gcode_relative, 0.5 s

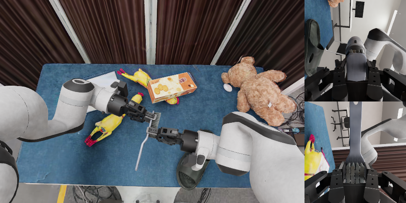R 377 0 230, 18 98 2, 6 -3 100, 36. L 430 5 226, -34 -94 0, 8 -3 100, 35. Camera 232 -6 890, 37 1 -93, 5 -100 0

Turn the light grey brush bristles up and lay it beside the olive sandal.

T1 G91 G1 X-0.7 Y-6.0 Z-1.2 A-2.2 B0.8 C-0.1 S0.2
T2 G91 G1 X7.7 Y23.2 Z-0.2 A1.4 B-1.3 C0.4 S60.8
